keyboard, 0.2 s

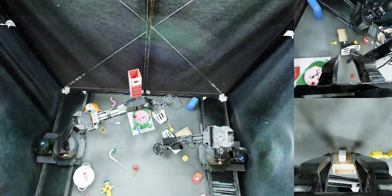R 241 1208 284, 42 88 24, -49 -1 87, 32. L 146 994 350, 58 81 -13, 33 -38 -86, 34. Camera 1226, 4 90 44, 100 -4 0

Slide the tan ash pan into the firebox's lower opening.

R> d3 f2 w1 l1 x3
